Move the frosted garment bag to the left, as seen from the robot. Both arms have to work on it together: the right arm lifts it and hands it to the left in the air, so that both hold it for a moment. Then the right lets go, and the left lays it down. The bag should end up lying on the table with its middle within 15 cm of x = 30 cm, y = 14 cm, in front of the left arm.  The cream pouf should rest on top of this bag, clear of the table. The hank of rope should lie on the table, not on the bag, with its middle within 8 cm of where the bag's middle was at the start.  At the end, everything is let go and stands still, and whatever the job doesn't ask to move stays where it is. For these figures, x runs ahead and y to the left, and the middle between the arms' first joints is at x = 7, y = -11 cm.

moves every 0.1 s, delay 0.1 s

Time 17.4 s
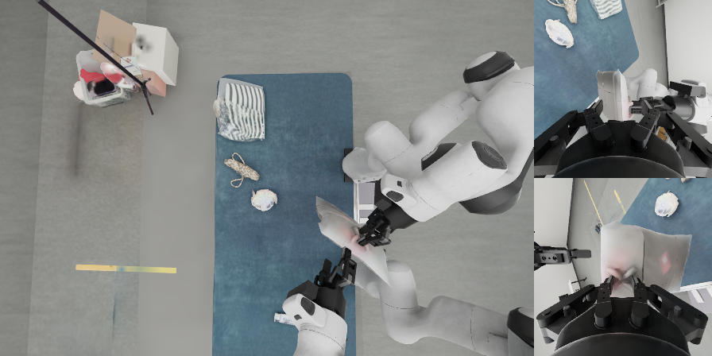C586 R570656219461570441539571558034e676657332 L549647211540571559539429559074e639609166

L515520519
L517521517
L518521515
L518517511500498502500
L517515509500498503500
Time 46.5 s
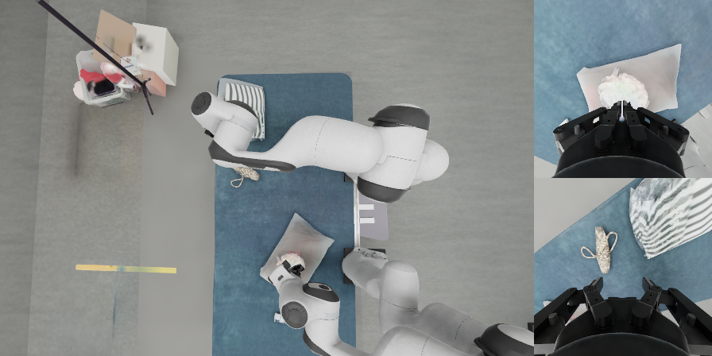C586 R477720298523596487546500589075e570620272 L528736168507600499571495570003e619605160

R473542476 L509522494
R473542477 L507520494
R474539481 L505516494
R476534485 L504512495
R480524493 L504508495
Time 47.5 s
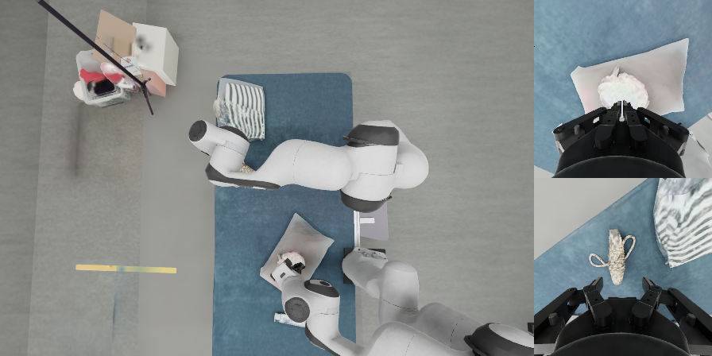C586 R469736285523596488547500588075e562628266 L529742167506600499573496569003e615605160

R484518495 L505503496
R484518496 L505503497
R485518496 L505502499
R486516497 L505502500
R487513498 L505502500500499499531
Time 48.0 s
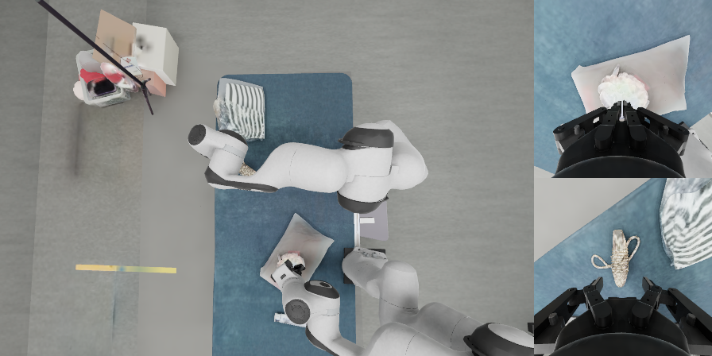C586 R468739283523596488547500588075e560629265 L529743166506600500573496568003e615605161

R488511500 L504502500500499499531
R488510500 L504502501500499499530
R488510501 L502500502500500500517
R489510500 L499498503
R490510501 L497497503
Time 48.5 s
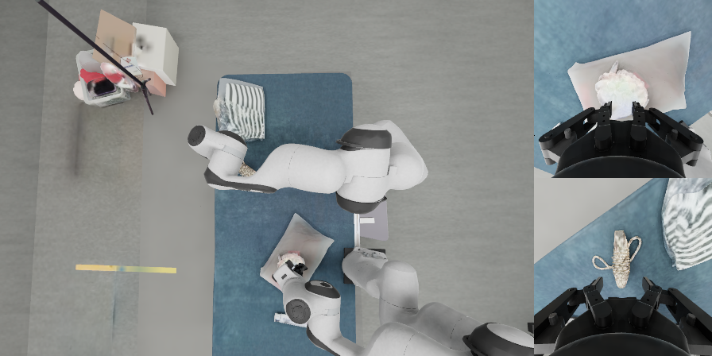C586 R467740283523596487548501588075e559631265 L531744166507600499573495568034e615605161

R493508501 L498497502
R496504500 L498497501
L499497501
R500497499 L499497501
R502496499 L499497501
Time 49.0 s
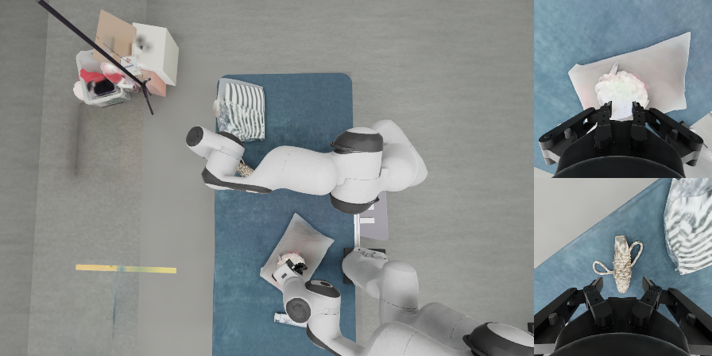C586 R464743283523597487548500588075e557634264 L530744166507600499573496568034e615605161

R502496500 L499497501
R503497500 L499498501
R503497500 L500498501
R503497499
R503497499
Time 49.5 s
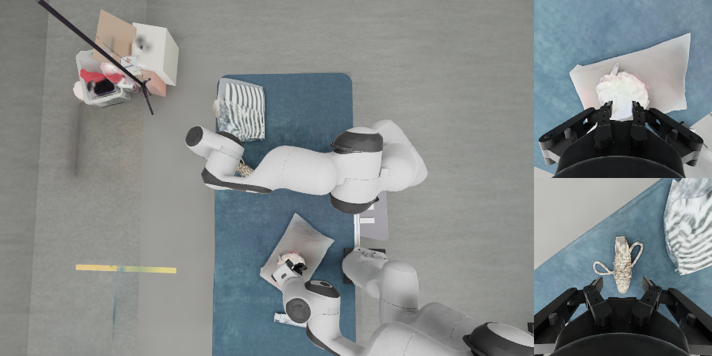C586 R464742283522597487548500588075e557633264 L530743166506600499573496568034e615605161

R503497499
R503497499
R503497499
R503497499
R503498500
R503500500
R503501501
R502501501
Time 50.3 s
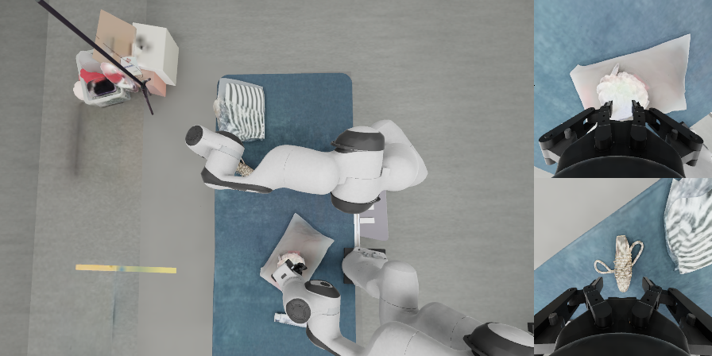C586 R464742283523596487548501588075e557633265 L530743166506600499573496568034e615605161

hold
hold
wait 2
R502515498 L500488500
R505529496 L499476500
R507543494 L497467500
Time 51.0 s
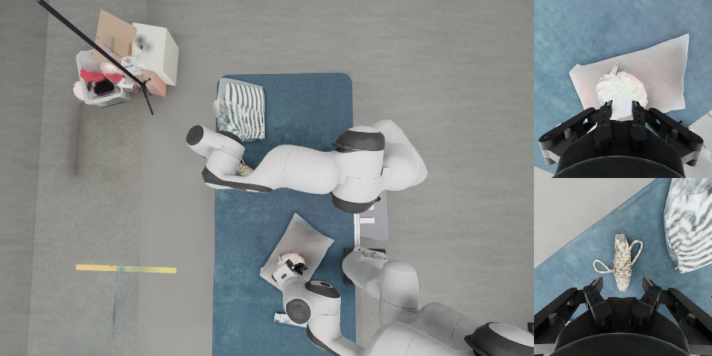C586 R466743283523596486549501587075e557633264 L530742166507600499573495568034e618605161

R508552493 L495462500
R505552495 L495465500
R502545498 L496463500
R498536501 L496464500
R495528502 L496465500
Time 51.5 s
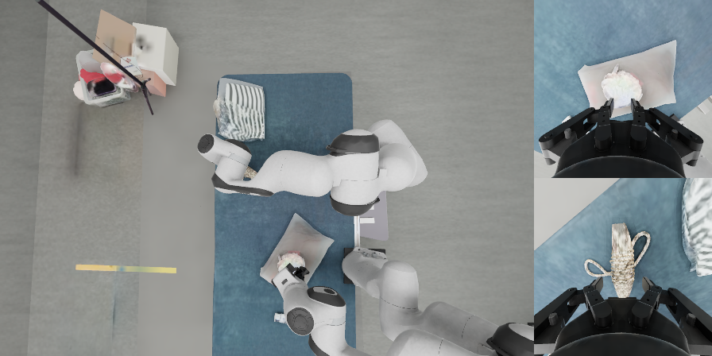C586 R471757279524596487549500587075e556635263 L530728167507600500573495568034e628606160

R494522503 L495470499
R494519503 L495475499
R494518503 L496480499
R494518502 L496484499
R493518502 L496487499
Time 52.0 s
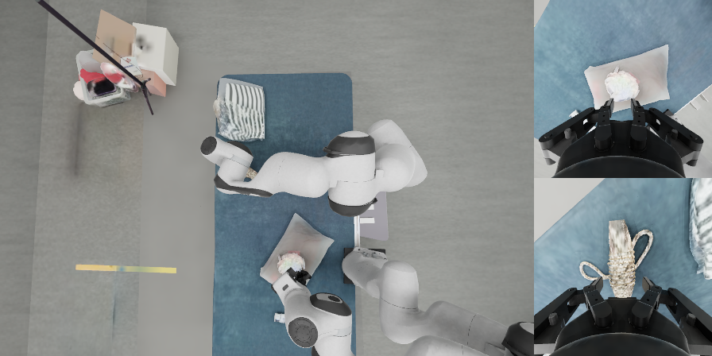C586 R471761279524596487550500587075e555636263 L529718167506600500573496568034e634608159

R493518503 L496489499
R493517503 L496489498
R493517503 L496489498
R494517503 L496489498
R493516503 L496492498
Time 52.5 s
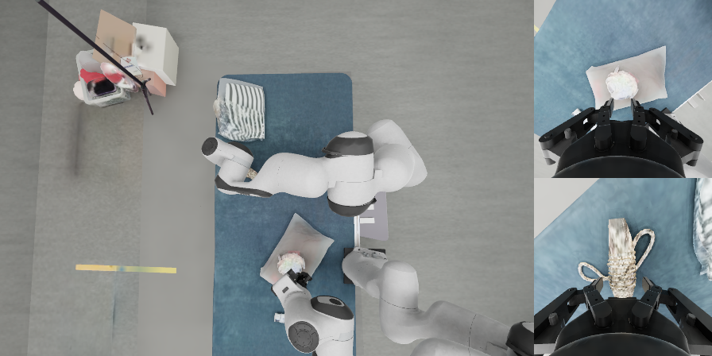C586 R472762279524596487550500587075e555637262 L529714167506600500573496568034e636608159

R493515503 L497495498
R493514503 L497498498
R493513503500498501460 L497499498
R493513504500498501460 L497499498
R493512504501498501460 L497499498
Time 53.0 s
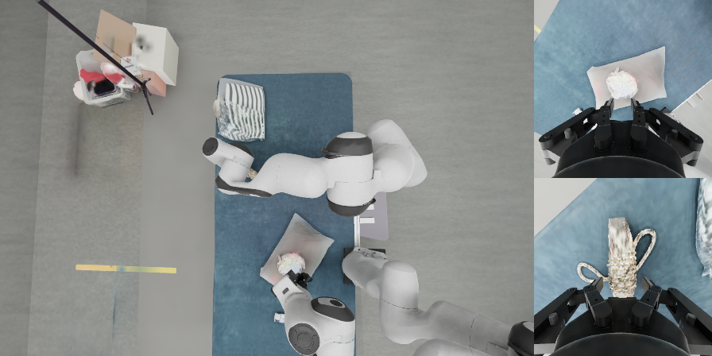C586 R472764279523596486549500587060e554638262 L529713167506600500573496568034e637608159

R493509503501498501460 L497499498
R494504501501499501460 L498500499
R495501500500499500466
R497500500500500500472
R499500500500500500473
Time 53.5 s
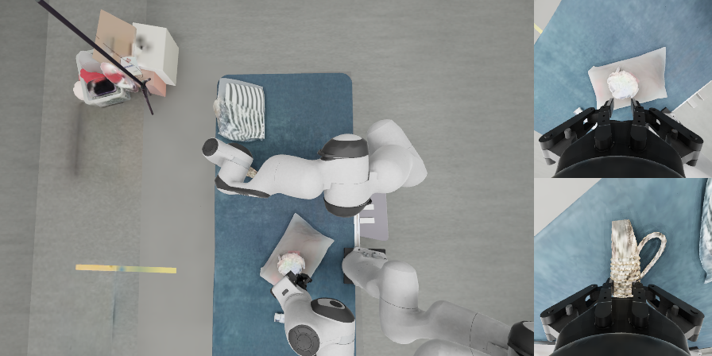C586 R470766280523597487548500588027e553640262 L528713167506600500573496568034e637608159

R501500500500500500473
hold
hold
hold
hold
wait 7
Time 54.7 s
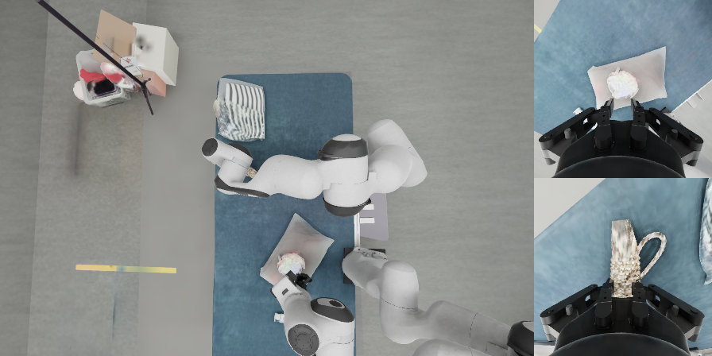C586 R470766280523597488548500588027e553640262 L528713167506600500573496568034e636608159

hold
hold
R501485500
R501470500
R510449500500499500490
R519430499500497499490
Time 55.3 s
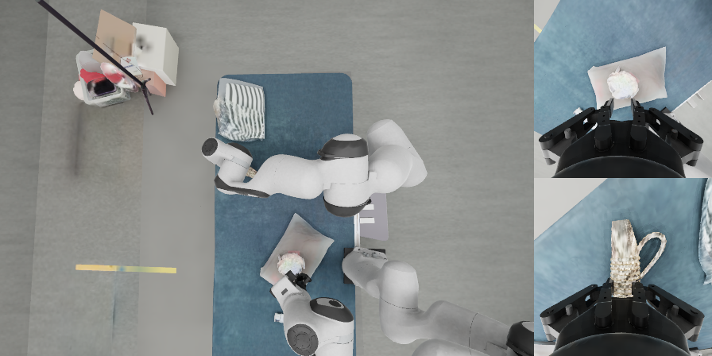C586 R469764280522597487547501588027e555637262 L528713167507600499573496568034e636608159

R534432498500496499490
R547444496500495499490
R557459496500494499490
R548475497500496499490
R548484498501495500490
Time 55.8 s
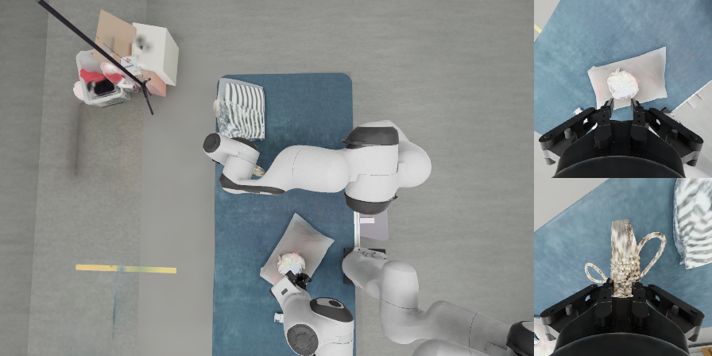C586 R480747280524596488541501591027e565625266 L528713167507600499573496568034e636608159

R548489500501494500490
R552491501502493500490
R542490500501494501490
R543488499500494502490
R545487499500493502490
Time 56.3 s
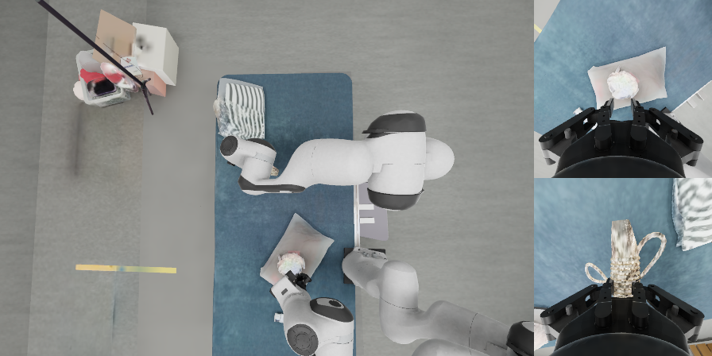C586 R495748280526596491535499594027e575617270 L528713167507600499573496568034e636608159

R550487499500492502490
R541487498499494502490
R543487496499495502490
R544488497499494502490
R549489497500494502490
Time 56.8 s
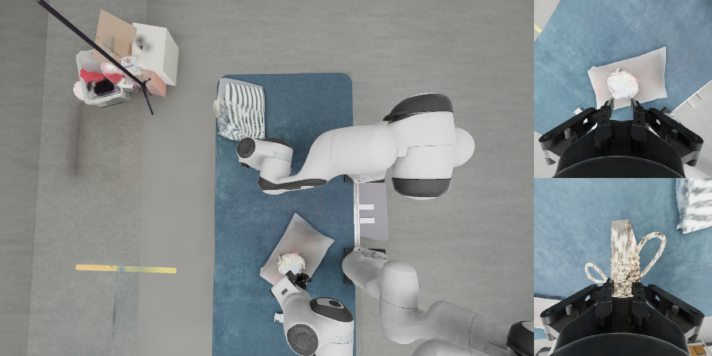C586 R510747281527596494525499597027e585611277 L528713167507600499573496568034e636608159

R539489496499496502490
R541489495499496502490
R542489496499495503490
R546490496499495503490
R537490495499497503490
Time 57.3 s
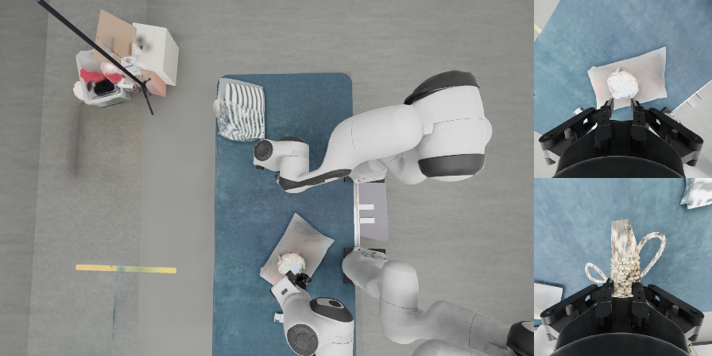C586 R525747281528596497516498599027e596607287 L528713167507600499573496568034e636608159

R538494494498497503490
R539497496498496503490
R543501498499495503490
R533500499499497504490
R524511498499498504490
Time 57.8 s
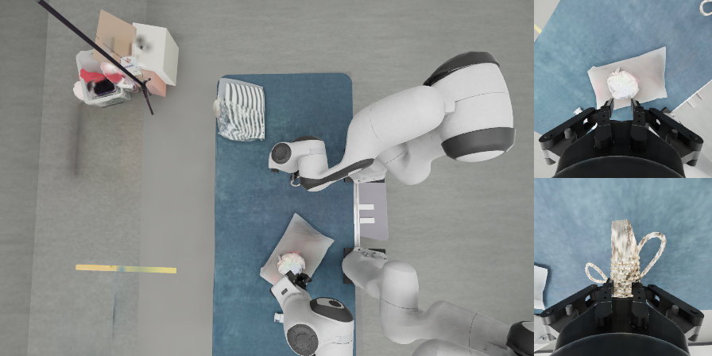C586 R541749280529596498508499600027e605606295 L528713167507600499573496568034e636608159

R515519498499499504490
R510525500501499503490
R508525502
R503525503
R499524503
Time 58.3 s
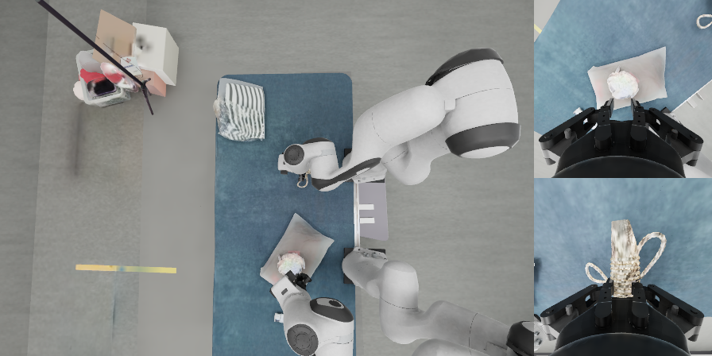C586 R546756279526596496507502600027e605606295 L528713167507600499573496568034e636608159

R496521503
R495519504
R494515504
R494512503
R493511503
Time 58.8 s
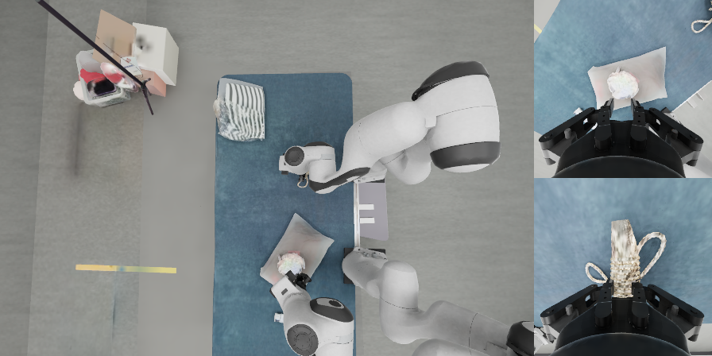C586 R547762279527596497507501600027e598606289 L528713167506600500573496568034e636608159

R492511502
R492510502
R492508502502499501540
R492505502502499501540
R492503501502499501540
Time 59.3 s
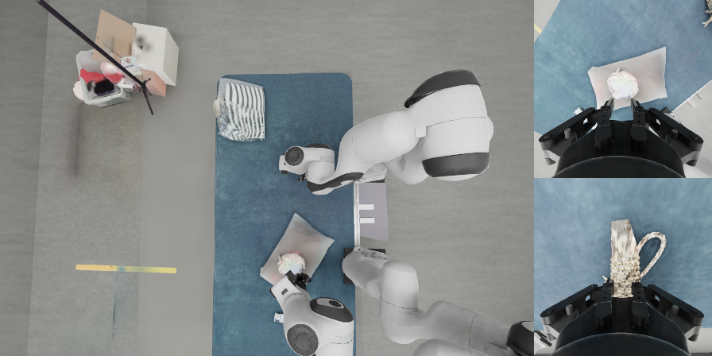C586 R547765280526596497508501600034e595607285 L528713167506600500573496568034e636608159

R492502500501499500536
R492501499501499500524
R493501500502499500512
R494502500
R497502501
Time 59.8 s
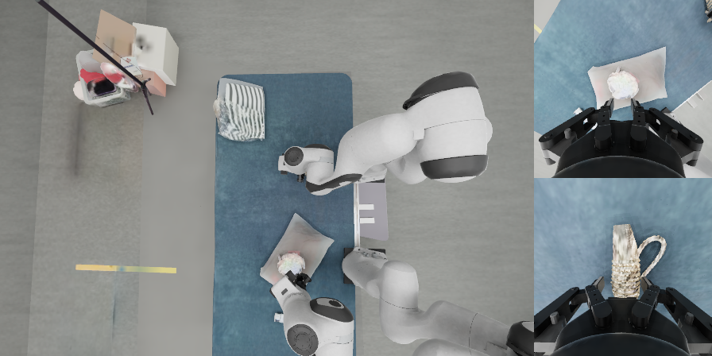C586 R546765279526597497506501600070e594607284 L528713167506600500573496568034e636608159

R499501501
R500501501
hold
hold
hold
